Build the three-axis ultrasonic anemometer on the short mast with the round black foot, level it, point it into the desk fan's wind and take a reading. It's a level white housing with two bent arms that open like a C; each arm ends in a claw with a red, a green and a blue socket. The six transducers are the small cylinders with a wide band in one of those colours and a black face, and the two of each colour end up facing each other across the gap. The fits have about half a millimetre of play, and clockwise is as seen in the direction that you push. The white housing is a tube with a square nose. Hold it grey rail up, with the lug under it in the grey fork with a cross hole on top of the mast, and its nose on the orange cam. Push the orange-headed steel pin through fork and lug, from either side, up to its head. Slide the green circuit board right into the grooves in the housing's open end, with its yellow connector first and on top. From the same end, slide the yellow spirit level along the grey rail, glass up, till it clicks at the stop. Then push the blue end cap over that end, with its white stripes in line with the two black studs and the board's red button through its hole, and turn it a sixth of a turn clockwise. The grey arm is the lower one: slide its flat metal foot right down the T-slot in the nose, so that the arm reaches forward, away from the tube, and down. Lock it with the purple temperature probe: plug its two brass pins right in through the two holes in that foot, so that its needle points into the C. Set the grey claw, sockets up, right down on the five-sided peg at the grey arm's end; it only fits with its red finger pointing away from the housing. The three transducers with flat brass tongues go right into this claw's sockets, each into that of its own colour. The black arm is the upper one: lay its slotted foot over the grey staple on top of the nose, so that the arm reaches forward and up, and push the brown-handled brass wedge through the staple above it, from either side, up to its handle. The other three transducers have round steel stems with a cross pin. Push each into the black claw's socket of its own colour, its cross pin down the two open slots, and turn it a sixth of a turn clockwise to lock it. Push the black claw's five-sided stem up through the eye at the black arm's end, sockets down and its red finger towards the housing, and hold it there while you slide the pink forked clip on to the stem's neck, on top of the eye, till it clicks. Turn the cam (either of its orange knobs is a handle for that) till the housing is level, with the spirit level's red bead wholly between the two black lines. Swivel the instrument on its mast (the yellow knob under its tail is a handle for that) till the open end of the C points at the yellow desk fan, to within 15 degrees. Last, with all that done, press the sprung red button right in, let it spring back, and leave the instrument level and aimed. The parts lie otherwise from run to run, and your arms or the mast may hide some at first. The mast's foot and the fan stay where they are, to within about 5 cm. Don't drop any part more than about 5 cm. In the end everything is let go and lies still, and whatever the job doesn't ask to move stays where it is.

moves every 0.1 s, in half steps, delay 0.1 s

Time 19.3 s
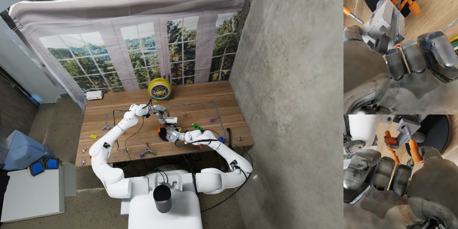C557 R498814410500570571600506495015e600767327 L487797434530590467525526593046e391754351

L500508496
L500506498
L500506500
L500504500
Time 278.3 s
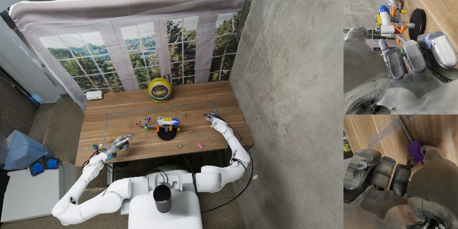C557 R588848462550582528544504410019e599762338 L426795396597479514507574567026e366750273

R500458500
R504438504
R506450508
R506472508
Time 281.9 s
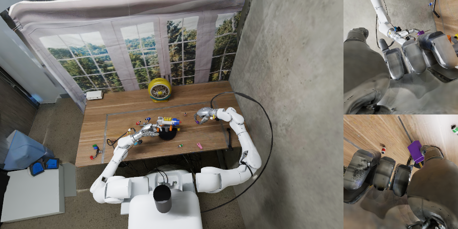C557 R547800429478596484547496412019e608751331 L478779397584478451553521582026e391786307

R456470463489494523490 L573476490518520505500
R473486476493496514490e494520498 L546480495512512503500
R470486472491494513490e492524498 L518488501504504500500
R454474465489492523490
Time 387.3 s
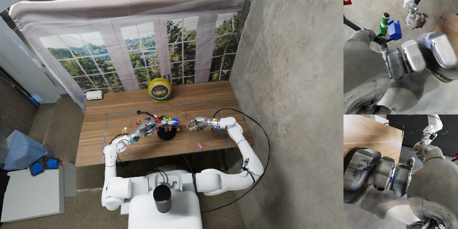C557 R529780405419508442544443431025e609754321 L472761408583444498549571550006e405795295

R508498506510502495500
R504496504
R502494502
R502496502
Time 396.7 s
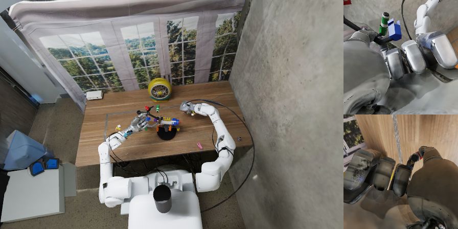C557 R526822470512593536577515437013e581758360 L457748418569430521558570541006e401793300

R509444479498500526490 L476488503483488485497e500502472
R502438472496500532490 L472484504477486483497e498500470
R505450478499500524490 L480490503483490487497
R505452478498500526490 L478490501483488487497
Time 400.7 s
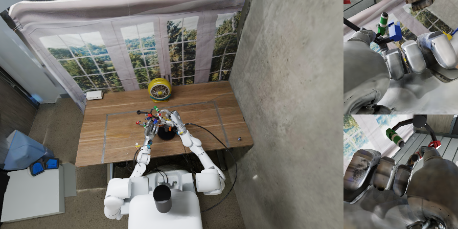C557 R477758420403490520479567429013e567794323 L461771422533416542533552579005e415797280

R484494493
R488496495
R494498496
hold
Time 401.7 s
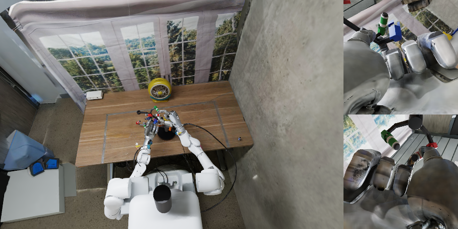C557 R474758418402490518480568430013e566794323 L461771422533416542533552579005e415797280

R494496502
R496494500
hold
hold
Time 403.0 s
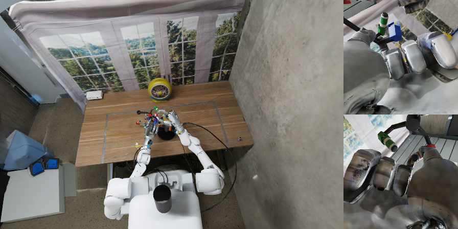C557 R472757418402492516482568429013e566794325 L461771422533416542533552579005e415797280

R500502500
hold
R500500502
R498500502
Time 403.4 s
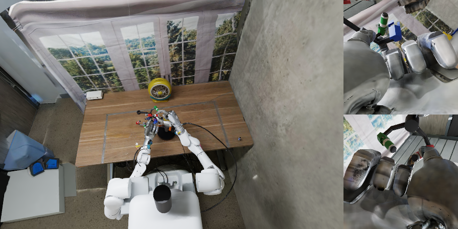C557 R472757418402492516483567428013e566794324 L461771422533416542533552579004e415797280

hold
R498500500
R496500500
R496498498
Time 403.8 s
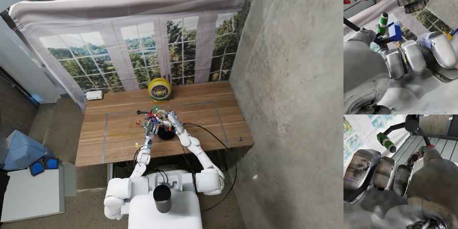C557 R472757418402492517482567428013e566794324 L461771422533416542533552579004e415797280

R496500498
R496500498
R492498498
R488496497
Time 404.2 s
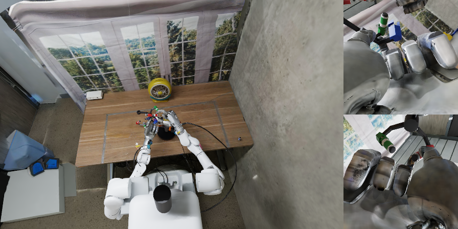C557 R471757418402492517482568428013e565794324 L461771422533415542533552579004e415797280

R486496495
R492496496
R496498498
R496498498
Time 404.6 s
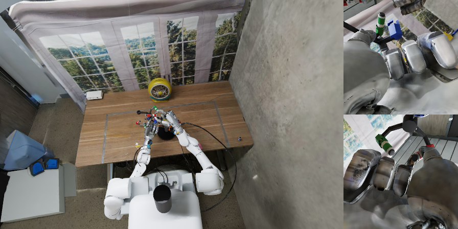C557 R469756417402493517483567428013e565794324 L461771422533415542533552579004e415797280

R496498498
R496498498
R496498498
R496496498
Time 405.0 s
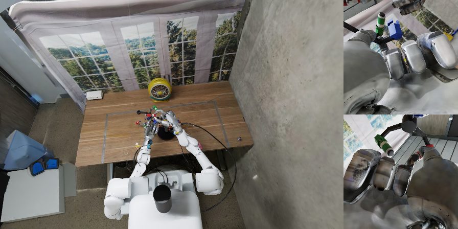C557 R469756417402492517482567428013e564795324 L461771422533415542533552579004e415797280

R496496498
R496496498
R496498498
hold
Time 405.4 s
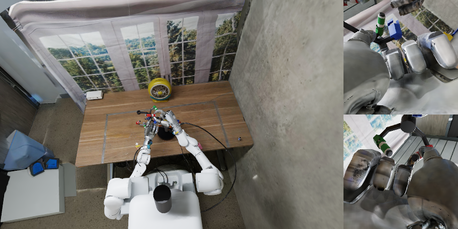C557 R468756417402493517483567428013e564795324 L461771422533415542533552579004e415797280

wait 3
R500498500500498494490
R500498500501496486490
R502498500503498486490
R500500500500500500490
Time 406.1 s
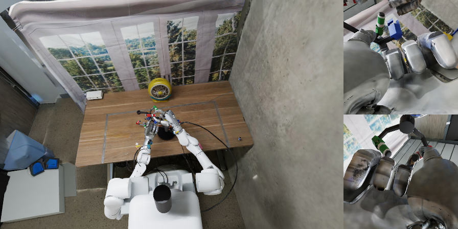C557 R467756417401497515487568428013e565794324 L461771422533415542533552579004e415797280

R500500500500500500490
hold
hold
hold
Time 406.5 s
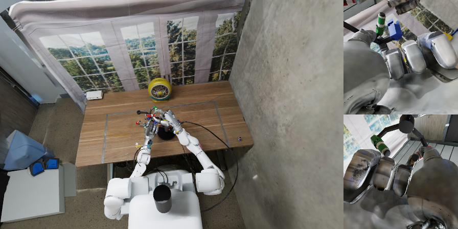C557 R467755417401498515487568428013e566794324 L461771422533415542533552579003e415797280

hold
L498500500500500500514
L498500500500500500511
L500500500500500500506
hold
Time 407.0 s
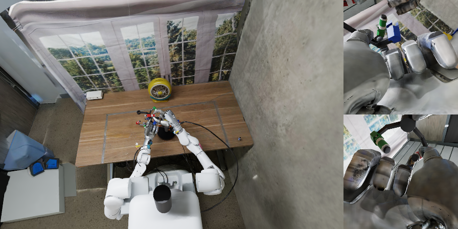C557 R467756417401498515488568428013e566794324 L461771422533415542533552579010e415797280

hold
hold
L500500500500500500512
L500500500500500500512
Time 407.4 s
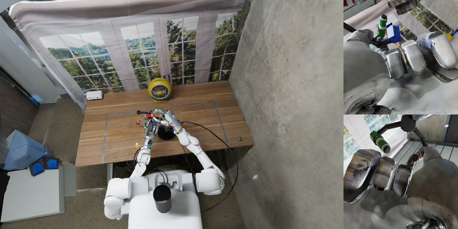C557 R467756417401498515488568428013e566794324 L461771422533415542533552579012e415797280

L500500500500500500507
hold
hold
hold
L500500500500500500512
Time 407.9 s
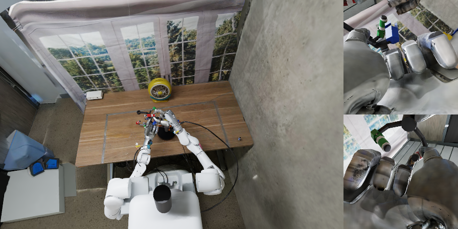C557 R467756417401498515488568428013e566794324 L461771422533415542533552579020e415797280

L500500500500500500512
L500500500500500500507
hold
hold
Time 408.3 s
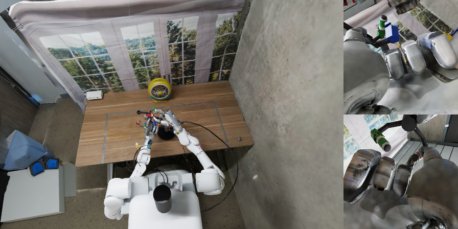C557 R467755417401498515488568428013e566794324 L461771422533415542533552579031e414797280

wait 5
L494498494509504515500
L489496489518510529500
L484490501513506523500
L487482511504502508500
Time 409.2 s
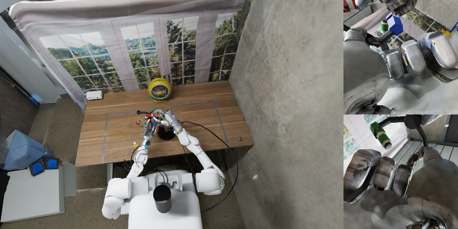C557 R467755417401498515488568428013e566794324 L460770421543417535531550581031e410796281

L497478512
L497480510
L498488506502500500467
L500494502502500500467
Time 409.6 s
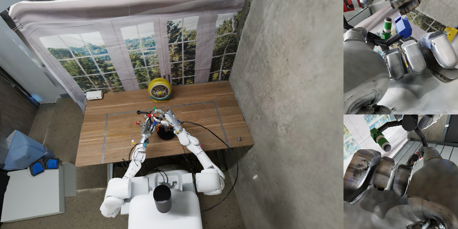C557 R467755417401498515488568428013e566794324 L459767423545417534530550581029e408795283

L500498502500500500476
L500498500500500500476
L500498500500500500476
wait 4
R500502500490498503490
R500502500480494507490
R498502498486496505490
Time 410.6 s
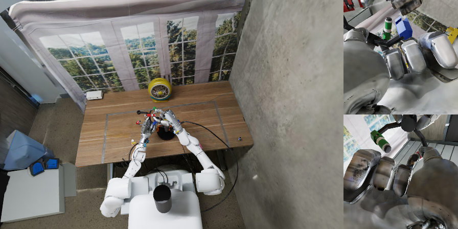C557 R467755417401497514488565425013e566794323 L459767423545417534530550581026e408795283

R496502498494500502490
R496500498484494499490
R498500498470488494490
R500500498466486492490
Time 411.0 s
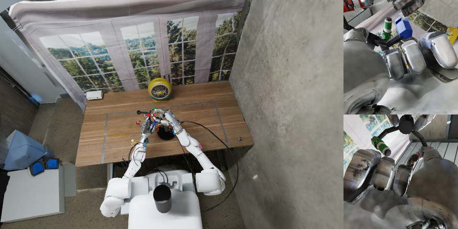C557 R467755417401498510490556418013e568794321 L459767423545417534530550581026e407795283

R502500496466486492490
R502500498466486492490
R502500498466486492490
R502498498468486492490
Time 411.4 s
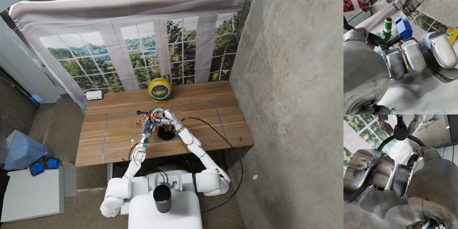C557 R467755417400504499502534406013e574792319 L459767423545417534530550581026e407795283

R502498498468486492490
R502498500468486492490
R502496500469484490490
R502496500469484490490
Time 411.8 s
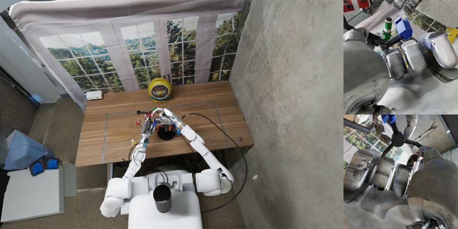C557 R467756416401507487514510401013e579789320 L459767423545417534530550581026e407795283

R502494500469486490490
R502494502466486492490
R502494502468486492490
R502494502476488493490
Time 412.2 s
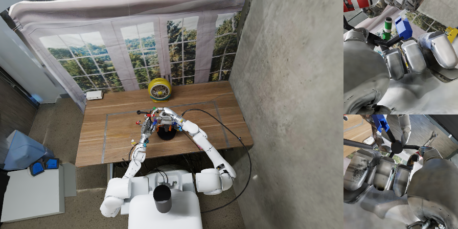C557 R467756416404508475524484404013e582786326 L459767423545417534530550581026e407795283

R502494502482492495490
R500494502482492495490
R500496502482492495490
R502494502486494497490
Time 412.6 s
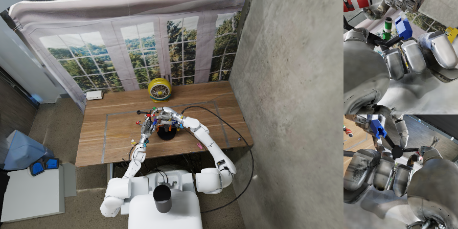C557 R467756416406507467529469409013e582783332 L459767423545417534530550581026e407795283

R502496502490496497490
R502496502
R500496502
hold
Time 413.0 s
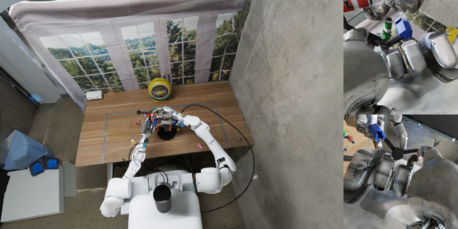C557 R467755416407507464531464412013e582781335 L459767423545417534530550581026e407795283

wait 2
R502498502500500500514
R502498502500500500513
R500500502500500500511
hold
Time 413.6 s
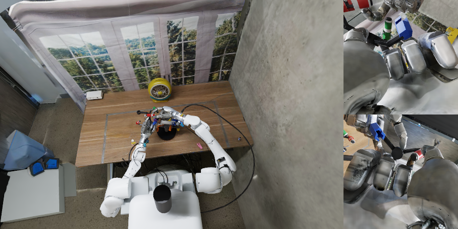C557 R467755417407507464531464412020e582781335 L459767423545417534530550581026e407795283

hold
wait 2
R512494503
R522486507
R537478516
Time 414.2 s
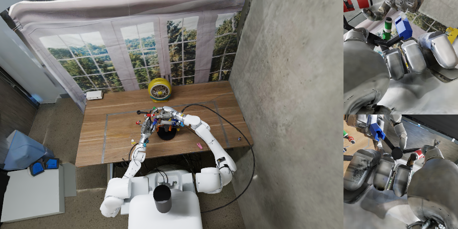C557 R468754417407507464532463413021e583780335 L459767423545417534530550581026e407795283

R545474521
R561488516500508496505
R572502506500514494505
R578512501500516492500
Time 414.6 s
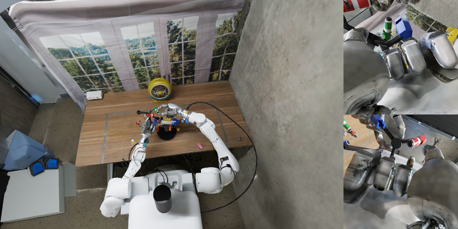C557 R477751419406508466529463412024e587778334 L459767423545417534530550581026e407795283

R554512499498510494500
R554512499498512494500 L524486493503500510490
R564514496500514494500 L549472487505500520490
R578518499500516492500 L563460482507502522490
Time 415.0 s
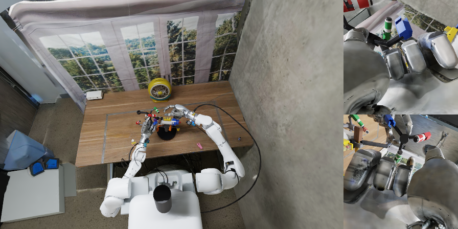C557 R489752419404511474520462410025e593776327 L462766422549420534527551582026e407795283

R554514499498512494500 L543470487507504514490
R552512497498512494500 L543474491507504514490
R562514494498514492500 L553474493507502520490
R578518497501516490500 L563466490507502522490
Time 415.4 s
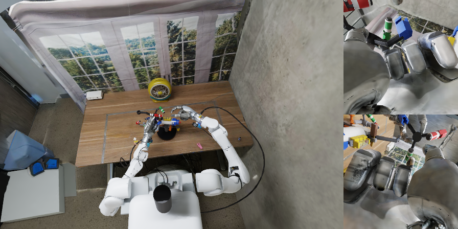C557 R500755419403516483510462408025e598775318 L472761420560426530521551583026e406795285

R554514497500512494500 L543474493505502514490
R552514495498512494500 L542476497505502514490
R562516494498514494500 L552478503507502520490
R576520497498518492500 L562472502509504523490
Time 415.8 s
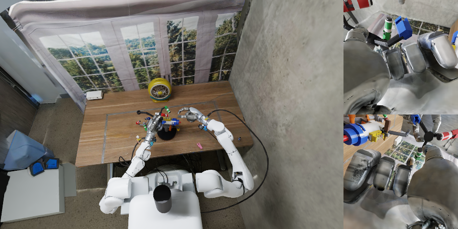C557 R512757418402520491500461408025e601773310 L481757419569433527515551585026e405795289

R552516495498512494500 L542476501507502514490
R551516493500512494500 L542480505505502516490e509504525
R563518492500516492500 L551482511507502520490
R575522493498518492500 L557474514509502523490
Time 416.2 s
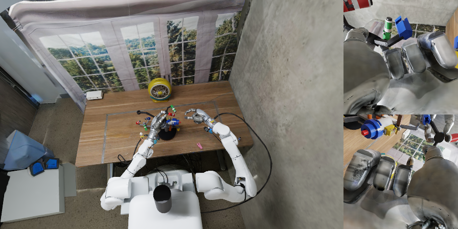C557 R524760418403525501490462408025e602773301 L491755420579443524509549587026e406795295

R550516495498512494500 L540478508505502514490
R551518493498512494500 L541482513505502514490
R561520492498516492500 L551484519507502520490
R575524493498520492500 L561482524509502523490
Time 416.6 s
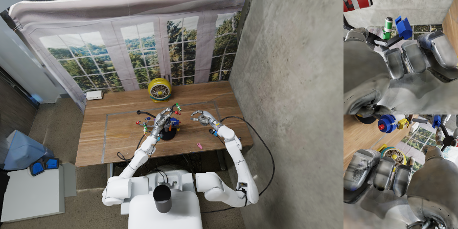C557 R535763417405529510479462410025e602772293 L500752423586453521504547588026e407795302

R551516493500514494500 L541484517507502514490
R551518493500514494500 L541488521507502514490
R561522492498516492500 L550494529507502520490
R575526491499520490500 L560488536507502524490
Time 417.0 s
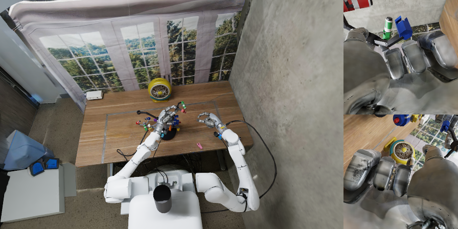C557 R546766416408534520468464412025e601772286 L509751427591464519499543590026e409794312

R551518493498512494500 L541486525505502516490
R549520493498512494500 L540488529507502514490
R561524492500516492500 L550498539507502520490e529486556
R573530490501522490500 L559496546509502525490
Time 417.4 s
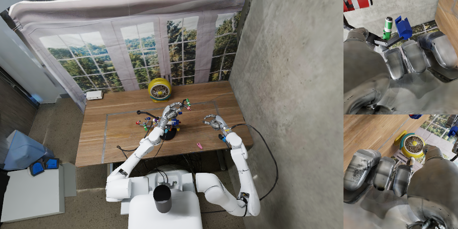C557 R557770415412539529457465416025e600772279 L518751433596476517494540592026e413791323

R547522491498514494500 L540488529507502514490
R545522491498514494500 L540492533505502514490
R559526490500518492500 L547504543505502520490
R571534488499520490500 L555502551507502522490
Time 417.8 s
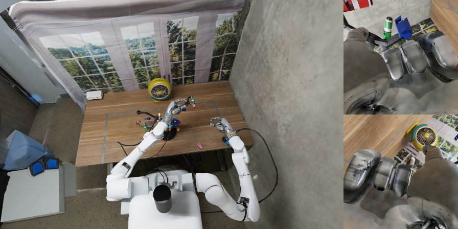C557 R568775414418543538446468422025e598772273 L527752441598489515490535593026e417787333

R547524491498514494500 L538494534507502514490
R547524491498514494500 L519492513504502506490
R557530491500518492500 L506496502
R567536488501522490500 L502496500
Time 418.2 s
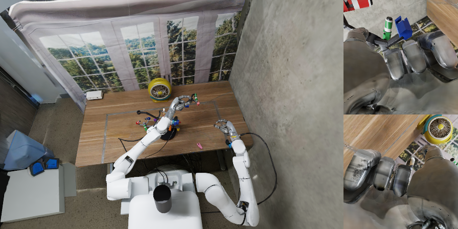C557 R579780412426547547436471428025e595772268 L532752447599497514487532594026e421783341

R543528491498514494500
R539532490496512496500
R551538491498516492500
R563548488498522492500
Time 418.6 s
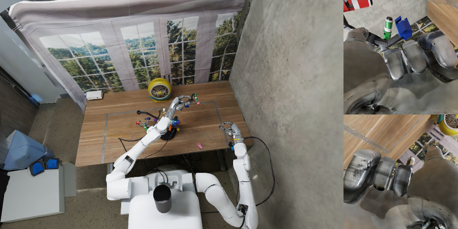C557 R590784411435551556427476436025e593772264 L532752447599497514487532594026e421783341

R535538490498514496500
R533538490498514496500
R545542491498516492500
R557554489496520492500e491502489
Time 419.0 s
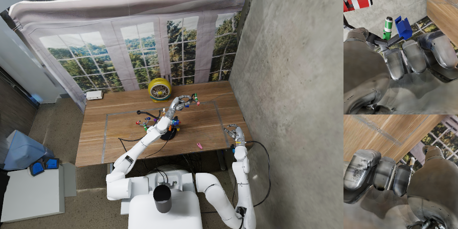C557 R600790410445555563418481446025e590773261 L533752447599497514488532594026e421783341

R535540492496514496500
R531540492498514494500
R543546493498516492500
R551558489496520492500
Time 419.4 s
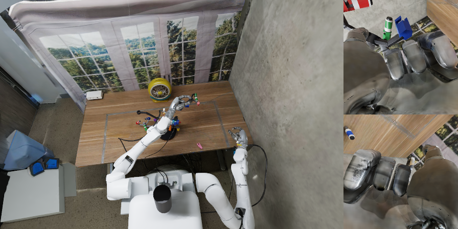C557 R610797409456558569411485456025e588774260 L533752447599497514488532594026e421783341

R532540494498514496500
R528540496500514496500
R540548496500516492500
R548560495498520492500
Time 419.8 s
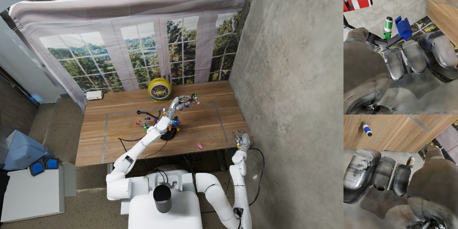C557 R619805407468560574406491467025e586776261 L533752447599497514488532594026e421783341

R528542496498514496500
R526542498498512496500
R538550498498516492500
R544562497498520492500
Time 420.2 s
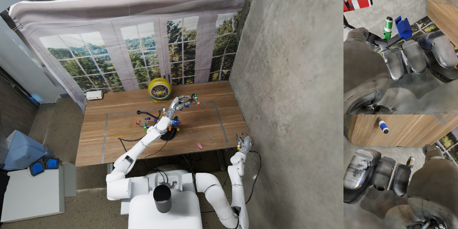C557 R628813406480562576402496478025e584779263 L533752447599497514488532594026e421783341

R522544499500514496500
R520540501500512496500
R524538503500512496500
R524542501498512496500
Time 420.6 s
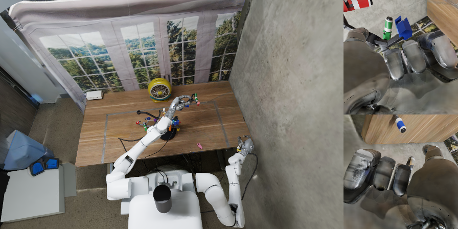C557 R635821406492562578401501489025e581783267 L533752447599497514488532594026e421783341

R516534503498508496500
R512528503500506498500
R510522503500506498500
R506518500
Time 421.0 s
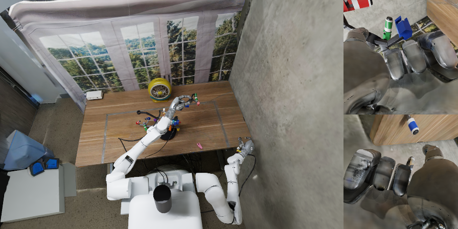C557 R640827406499563578400504496025e580786270 L533752447599497514488532594026e421783341

R498516504
R496518508
R495518510
R495516510
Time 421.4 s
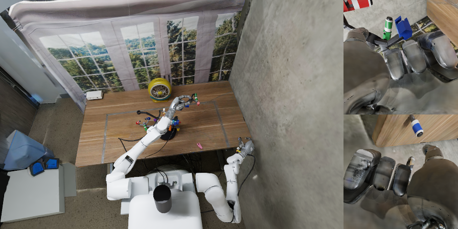C557 R641830406500563578400504497025e579787272 L533752447599497514488532594026e421783341

R496512508
R494508506
R494504504
R494502504
